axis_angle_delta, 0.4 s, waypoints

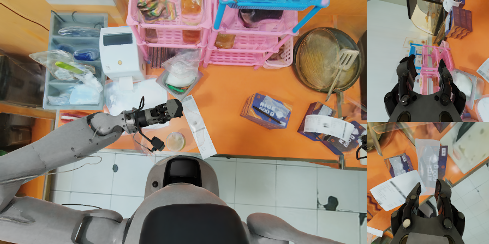R 310 -752 179, 36 -31 -88, -67 -75 0, 35. L 381 29 331, 26 -96 -5, -18 0 -98, 54. Camera 285 13 931, 10 0 -100, 4 -100 0

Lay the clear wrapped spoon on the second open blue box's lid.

right position: -0.2 -1.2 -5.6; rotation: 0.52 0.80 -0.30 0.2; gripper: 2.8
left position: 0.0 0.0 0.0; gripper: 5.6
